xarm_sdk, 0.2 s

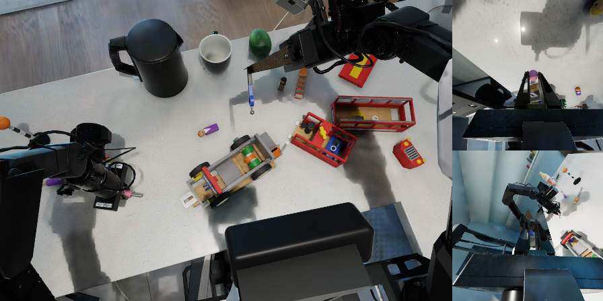R 409 -40 385, -18 98 -7, 43 1 -90, 9. L 307 276 76, -11 -12 -99, 95 -30 -7, 15. Camera 169 52 816, 26 -5 -96, -18 -98 0
right.set_servo_cartesian([408.6, -40.4, 385.0, -94.7, -25.3, 12.3])
right.set_gripper_position(77)
left.set_servo_cartesian([306.7, 276.0, 75.9, -176.2, 8.6, 72.9])
left.set_gripper_position(130)

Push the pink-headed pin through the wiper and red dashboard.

right.set_servo_cartesian([398.8, -16.2, 380.8, -93.8, -27.4, 14.7])
right.set_gripper_position(0)
left.set_servo_cartesian([301.0, 259.9, 80.5, -176.4, 9.6, 75.8])
left.set_gripper_position(0)
